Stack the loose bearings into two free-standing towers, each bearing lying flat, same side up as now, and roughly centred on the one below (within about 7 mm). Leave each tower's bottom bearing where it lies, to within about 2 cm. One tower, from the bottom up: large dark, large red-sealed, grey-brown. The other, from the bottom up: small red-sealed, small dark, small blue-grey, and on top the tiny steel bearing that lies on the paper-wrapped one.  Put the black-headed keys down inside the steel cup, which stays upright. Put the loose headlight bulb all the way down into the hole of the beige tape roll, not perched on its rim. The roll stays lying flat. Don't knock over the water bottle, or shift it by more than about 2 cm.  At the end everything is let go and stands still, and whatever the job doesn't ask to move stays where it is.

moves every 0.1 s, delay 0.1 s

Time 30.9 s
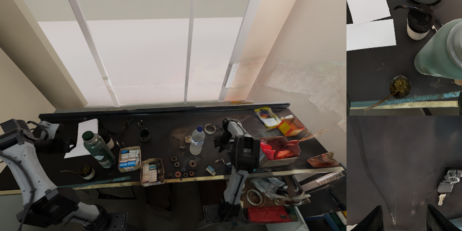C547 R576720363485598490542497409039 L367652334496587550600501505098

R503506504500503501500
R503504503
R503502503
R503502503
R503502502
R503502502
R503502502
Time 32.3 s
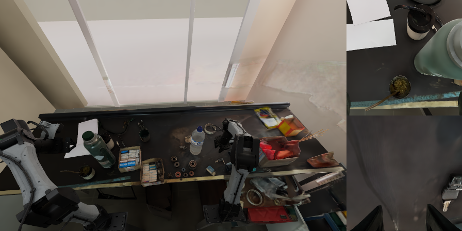C547 R577722364484598491539498408039 L367652334496587550600501505098

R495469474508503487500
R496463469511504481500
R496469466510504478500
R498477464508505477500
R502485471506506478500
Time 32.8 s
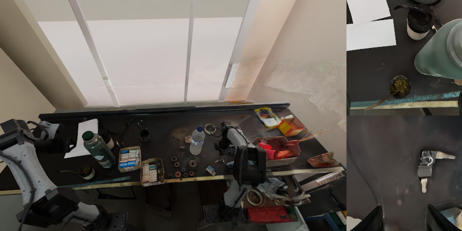C547 R574713352501600503536502407039 L367652334496587550600501505098

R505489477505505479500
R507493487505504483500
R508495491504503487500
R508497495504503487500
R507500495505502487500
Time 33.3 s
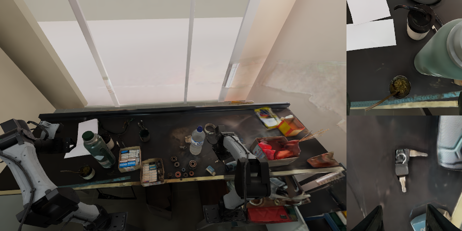C547 R575713346518598507532501405039 L367652334496587550600501505098

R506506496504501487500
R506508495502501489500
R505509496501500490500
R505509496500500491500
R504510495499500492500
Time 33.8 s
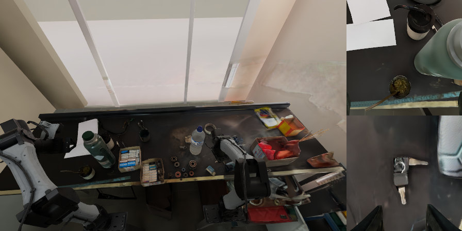C547 R575717347527596511531502405039 L367652334496587550600501505098

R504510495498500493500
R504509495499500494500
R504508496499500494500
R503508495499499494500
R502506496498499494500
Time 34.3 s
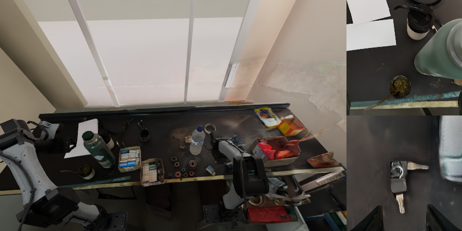C547 R576721346531595511530501405039 L367652334496587550600501505098

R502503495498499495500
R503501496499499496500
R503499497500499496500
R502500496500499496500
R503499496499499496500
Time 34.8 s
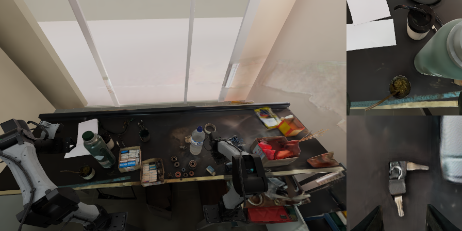C547 R576722346532594509531499405039 L367652334496587550600501505098

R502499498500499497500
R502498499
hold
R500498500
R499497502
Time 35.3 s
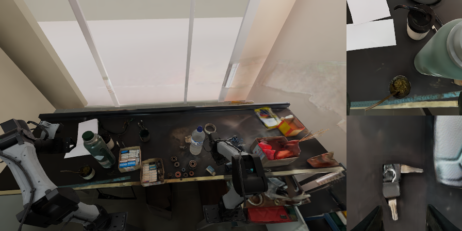C547 R577722345535593509531497405039 L367652334496587550600501505098

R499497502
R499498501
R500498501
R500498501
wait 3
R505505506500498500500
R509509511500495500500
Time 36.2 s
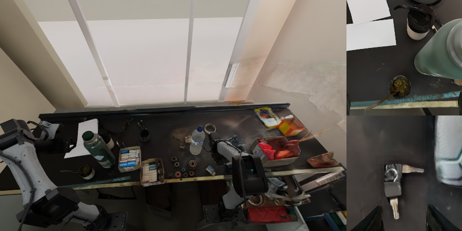C547 R577722346535593511532500405039 L367652334496587550600501505098

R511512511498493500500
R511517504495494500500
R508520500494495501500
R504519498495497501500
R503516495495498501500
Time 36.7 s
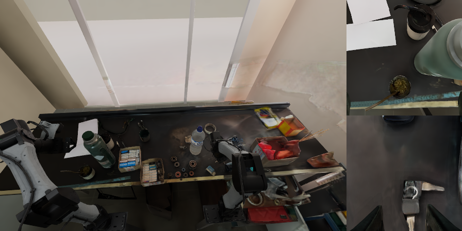C547 R579724351535592516538502407039 L367652334496587550600501505098

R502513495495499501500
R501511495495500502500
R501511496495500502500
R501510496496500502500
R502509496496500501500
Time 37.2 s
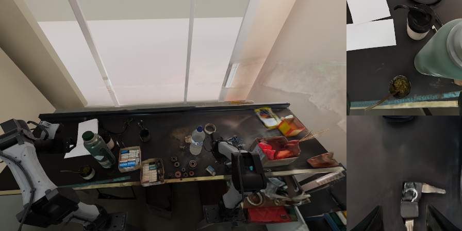C547 R580726350535593515539500408039 L367652334496587550600501505098

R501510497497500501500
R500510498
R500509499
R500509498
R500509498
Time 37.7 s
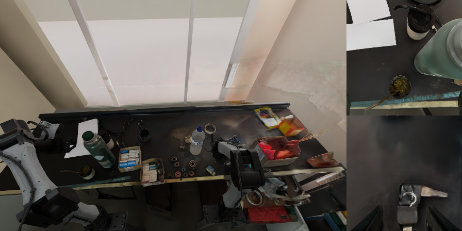C547 R580729350534593513539499408039 L367652334496587550600501505098

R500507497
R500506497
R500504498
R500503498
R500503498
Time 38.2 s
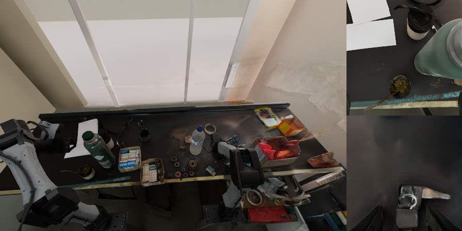C547 R580730350534593513539498408039 L367652334496587550600501505098

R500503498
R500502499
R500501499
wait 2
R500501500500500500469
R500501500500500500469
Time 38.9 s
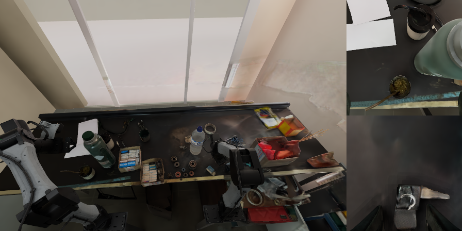C547 R580731350534593513539498408022 L367652334496587550600501505098

R500501499500500500486
R501500499500500500489
R501500499500500500489
R500500499500500500489
R500496502502500500490
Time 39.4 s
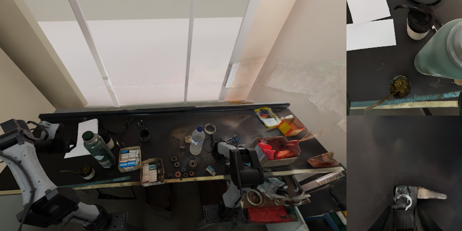C547 R580731350534593513539499408020 L367652334496587550600501505098

R501491506504500500490
R500482508505500500490
R500474510506500500490
R499469514507500500490
R499466520508499500490
R497460530510498501490
R496455534511497502490
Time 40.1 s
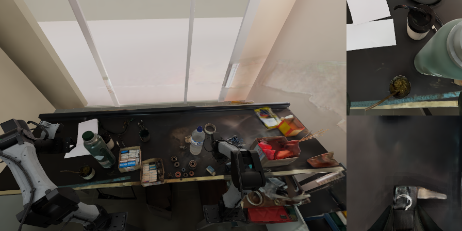C547 R580726351533593513539499408020 L367652334496587550600501505098

R494455540511495503490
R493457542510494503490
R491452546510493504490
R490448550511493505490
R489445554512492505490
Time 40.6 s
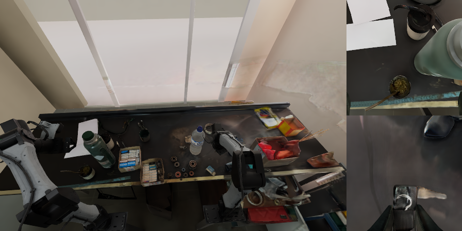C547 R577711365528593523544509411020 L367652334496587550600501505098

R489443554512492506490
R488442554512492506490
R487442554513491506490
R485443555513491506490
R483444554512491506490
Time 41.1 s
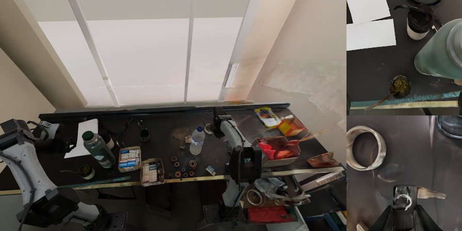C547 R572692385518591537551524417020 L367652334496587550600501505098

R477448554512490506490
R472450554513490506490
R467460547512490505490
R462469540511491504490
R459475535509491503490
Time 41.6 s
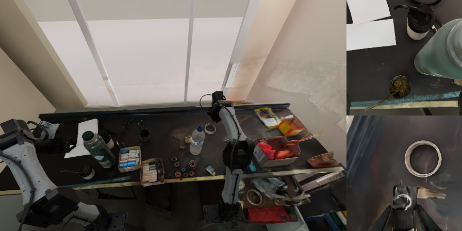C547 R564677405508586550556538426020 L367652334496587550600501505098

R469481523507494502490
R468488519507495502490
R464493517507495501490
R456494522508495501490
R465494516506496500490
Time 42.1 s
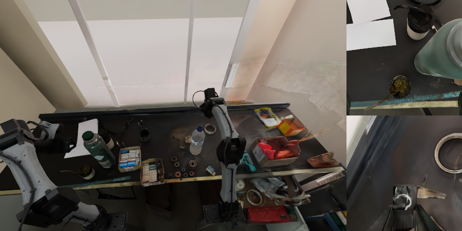C547 R552678413502584554561542433020 L367652334496587550600501505098

R468500512505498499490
R469503509506500498490
R466510508505500498490
R470515501
R469515500500500497490
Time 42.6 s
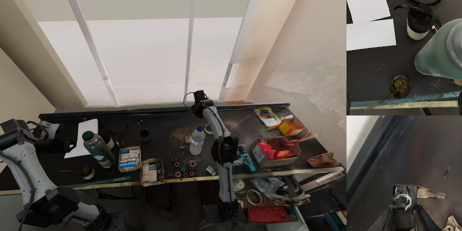C547 R539683416500582557565543437020 L367652334496587550600501505098

R469519500500500497490
R464524500500500496490
R471519498499500497490
R472519494498500496490
R472519492497499495490
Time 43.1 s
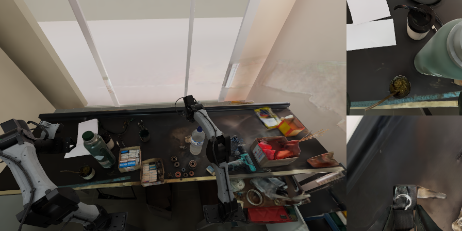C547 R527691414502583555568539438020 L367652334496587550600501505098

R469523490496499494490
R474518492497499496490
R475515486496499495490
R475511481495499494490
R476512479494499493490
